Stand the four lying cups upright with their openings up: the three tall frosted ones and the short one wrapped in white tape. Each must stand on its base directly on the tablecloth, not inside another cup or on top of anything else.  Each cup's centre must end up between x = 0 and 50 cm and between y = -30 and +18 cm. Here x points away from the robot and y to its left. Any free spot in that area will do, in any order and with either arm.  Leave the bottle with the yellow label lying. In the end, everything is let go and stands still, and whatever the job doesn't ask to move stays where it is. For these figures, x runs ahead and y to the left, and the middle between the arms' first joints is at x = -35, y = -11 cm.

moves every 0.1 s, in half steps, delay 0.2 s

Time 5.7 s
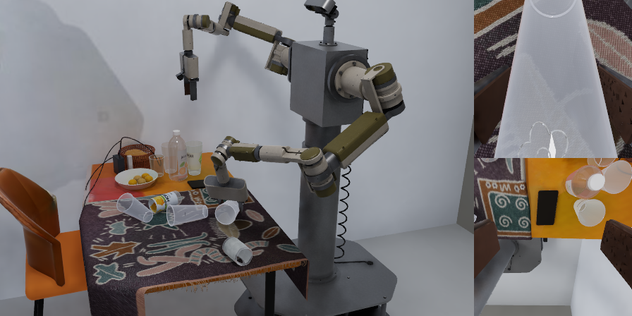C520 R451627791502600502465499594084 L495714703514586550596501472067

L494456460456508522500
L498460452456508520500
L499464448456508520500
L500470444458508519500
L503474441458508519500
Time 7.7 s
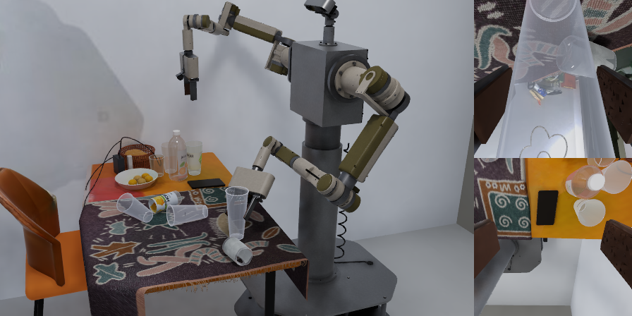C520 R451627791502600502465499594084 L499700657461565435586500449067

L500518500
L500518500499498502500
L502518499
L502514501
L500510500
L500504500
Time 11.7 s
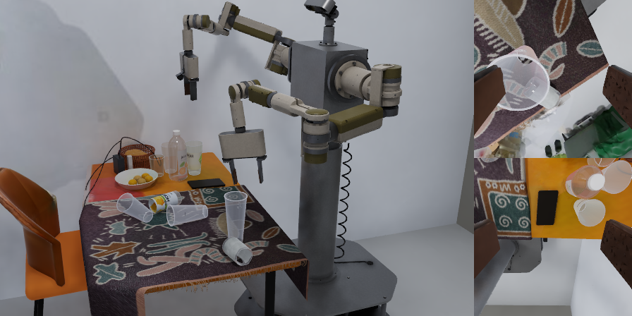C520 R451627791502600502465499594084 L509670659515599497595484474085

L497542409537452505500
L501554408536452508500
L503560407535452512500
L506566410534450515500
L507568414532448515500
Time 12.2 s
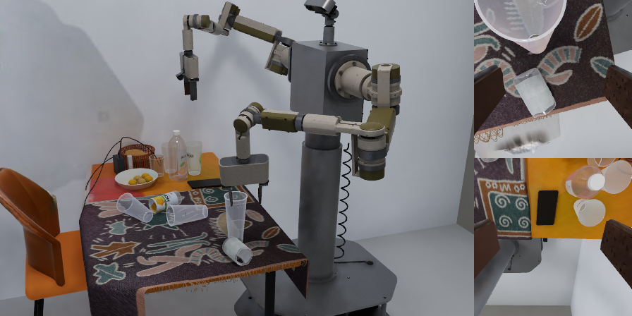C520 R451627791502600502465499594084 L507680637502593537599494511085

L511564428527454513500
L512560438522460512500
L509548453516474510500
L510540465507484504500
L506520484502492501500
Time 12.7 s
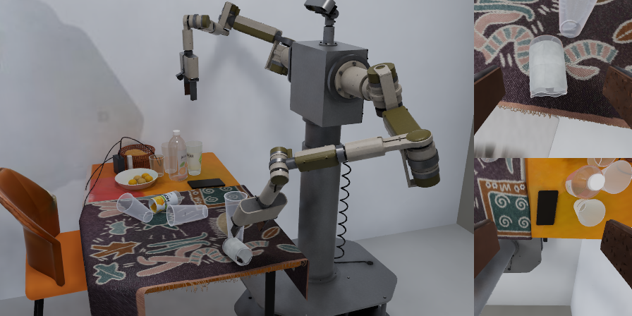C520 R451627791502600502465499594084 L508695619471579554588500548085

L505506494
hold
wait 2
L492518509
L484534517
L477550534
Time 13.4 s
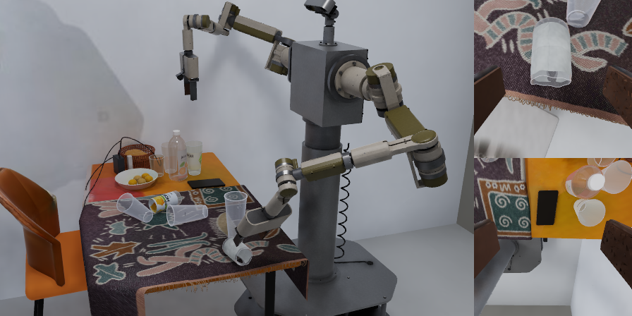C520 R451627791502600502465499594084 L508700616467577554585500553085

L474562544500502500500
L477564547
L477558542
L483542532
L489528524
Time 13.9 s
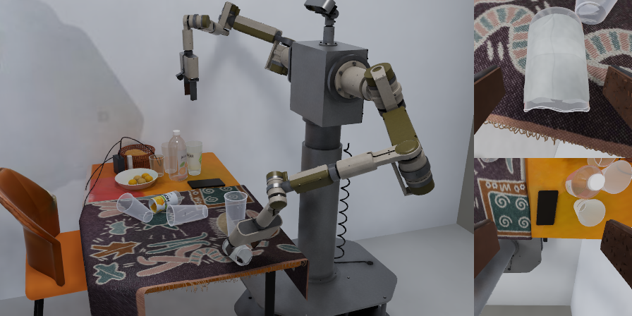C520 R451627791502600502465499594084 L502713625466577554585501552085

L494516514502500499495
L498508507502500499495
L499504502500500500494
L499502502500500500494
L500500500500500500494
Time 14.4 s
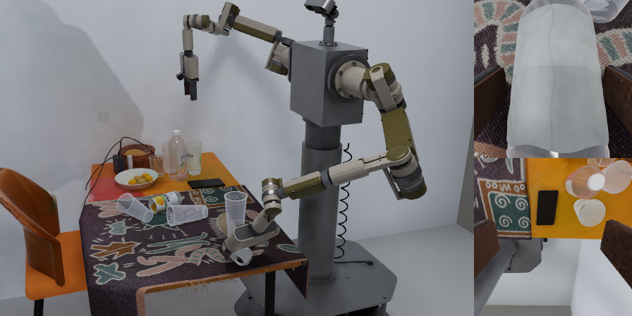C520 R451627791502600502465499594084 L500719629467577554585500552079

L500500500500500500494
L500500500500500500494
L500500500500500500494
L500500500500500500494
L500500500500500500494
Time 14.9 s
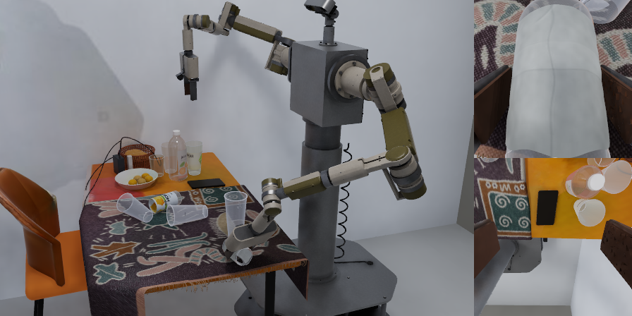C520 R451627791502600502465499594084 L500719629467577554585500552066

L500500500500500500494
L500500500500500500495
L498480499503494495495
L496460499505488488507
L489450497511470474500
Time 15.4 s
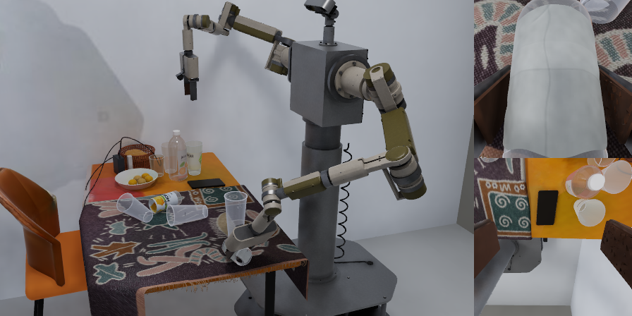C520 R451627791502600502465499594084 L500718629467577555585499553062

L484446496517456461500
L478444496521450454500
L472444498522444449500
L469448501524440447500
L467452502524440447500
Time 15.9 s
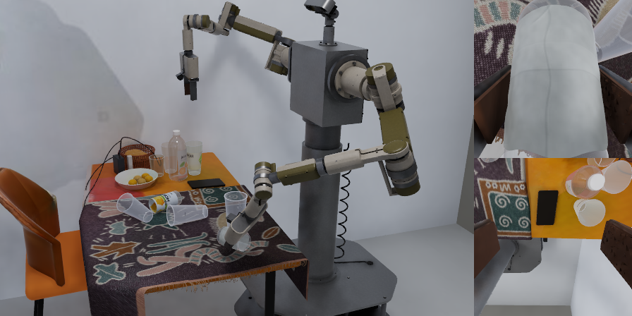C520 R451627791502600502465499594084 L497706628474579555554464576062

L466460504524442447500
L466466506524442447500
L466476510524442447500
L466484512524442449500
L469494516524442447500
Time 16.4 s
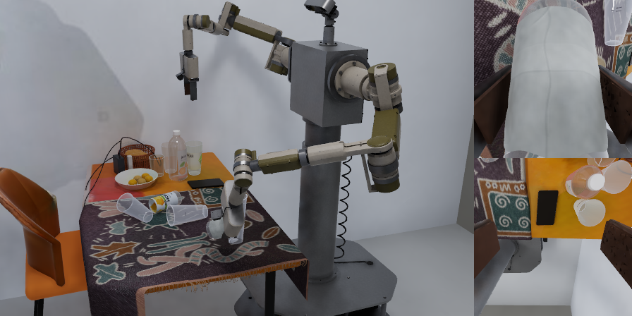C520 R451627791502600502465499594084 L489695629481577561480437575062

L471502515525440444500
L474512518524440447500
L478520517524442447500
L482528518525444446500
L483534520524442447500
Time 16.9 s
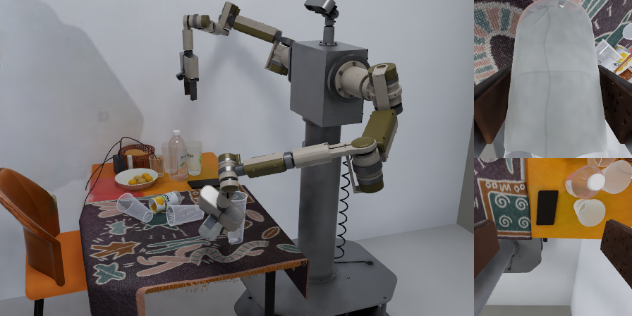C520 R451627791502600502465499594084 L481695633483571568417452529062

L487538519521446452500
L492540515520452456500
L497540509513468469500
L498538507507482483500
L497522505504492493500
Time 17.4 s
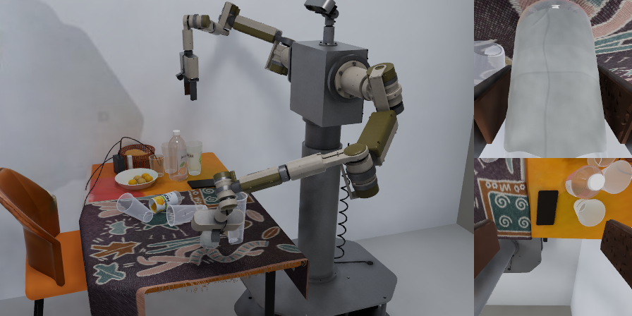C520 R451627791502600502465499594084 L478704637479565573403493478062

L501506502
hold
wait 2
L499510498
L500518500
L498520501
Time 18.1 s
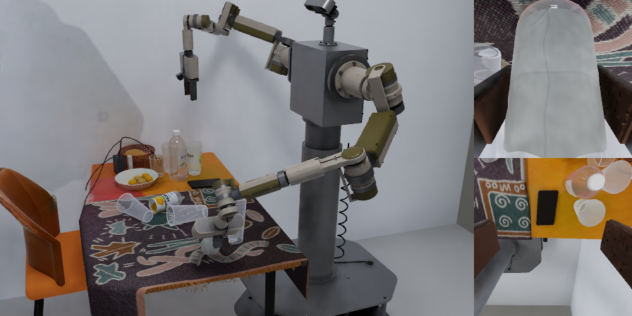C520 R451627791502600502465499594084 L478709637478565573404499472062

L500520500
L500514500
L501510502
L501504502
hold
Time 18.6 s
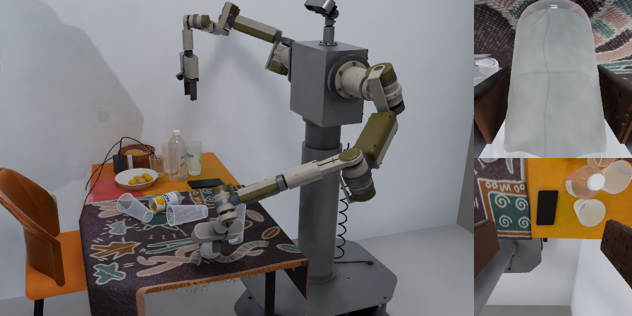C520 R451627791502600502465499594084 L477713637478564573404499471062

hold
hold
L500506500
L500510500
L500506500
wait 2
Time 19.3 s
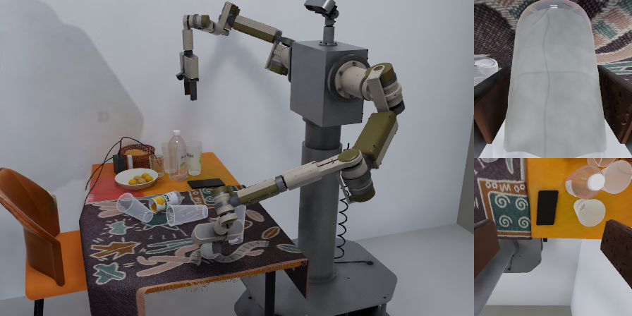C520 R451627791502600502465499594084 L477713637478564574404500471062

hold
L500498500500500500524
L500496500500500500524
L500496500500500500508
hold
hold
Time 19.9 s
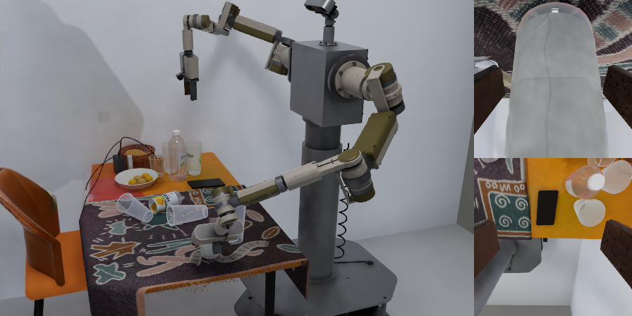C520 R451627791502600502465499594084 L478714637478564573404500472085

hold
L498484509
L497466518498502501500
L492444536490520509500
L490428549482534516500
L481422568475544522500
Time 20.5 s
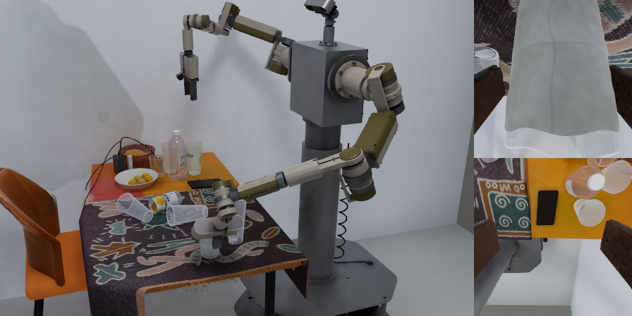C520 R451627791502600502465499594084 L477709640480565573403498475085

L476422578472550525500
L469434591472552525500
L464446596470552526500
L459468605471554528500
L453486606469556528500
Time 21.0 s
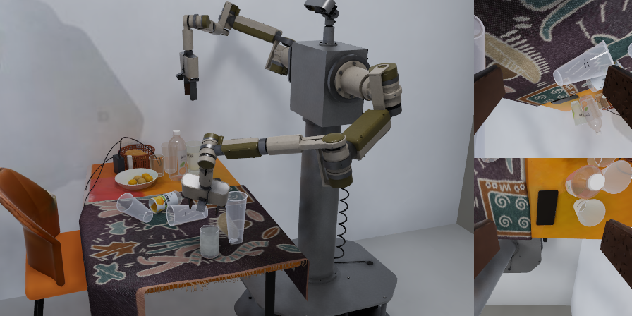C520 R451627791502600502465499594084 L471691659493579561404477519085

L454510602468556526500
L453526600470558526500
L462534582472552523500
L470536566475546522500
L479530542482534516500
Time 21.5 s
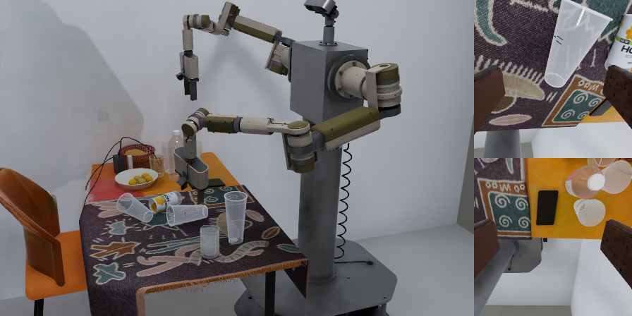C520 R451627791502600502465499594084 L459692683497593537436470570085

L488524531488522510500
L494512516493510504500
L500504506
hold
hold
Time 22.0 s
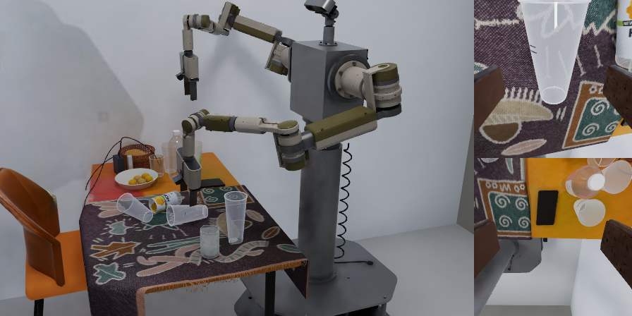C520 R451627791502600502465499594084 L455698692494596526457474586085

hold
L497516505502502501500
L497532509
L498552513
L495564518
L498564520
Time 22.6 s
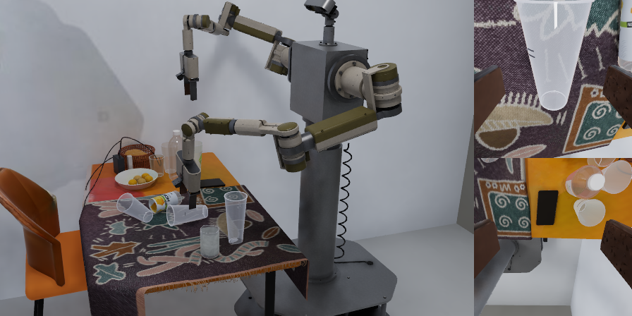C520 R451627791502600502465499594084 L454702692494596527457473586085

L499560519
L500544515
L499528511
L500516506500500500495
L501508504500500500495
